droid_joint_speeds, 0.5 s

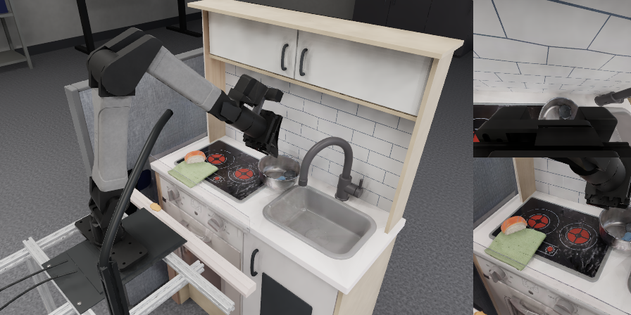R joints -11 101 59 4 -1 -13, 446 -91 145, 77 -12 -63, -2 -99 16, 28. Camera -245 -619 682, 61 58 -54, 69 -73 0

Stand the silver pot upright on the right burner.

[0.06, 0.18, 0.15, -0.14, 0.04, 0.02, 0.62]
